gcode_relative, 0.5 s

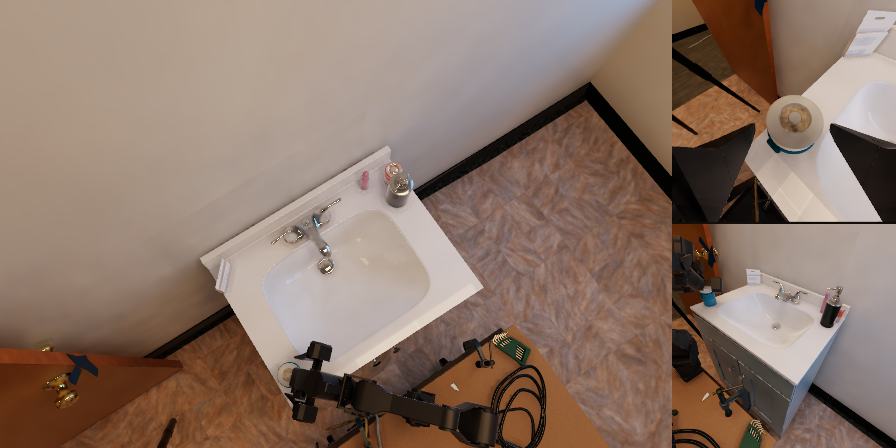R 242 232 78, 53 51 -68, 69 -72 -1, 86. Camera 195 135 1475, 22 -14 -96, -54 -84 0

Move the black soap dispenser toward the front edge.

G91 G1 X-4.7 Y-4.1 Z24.7
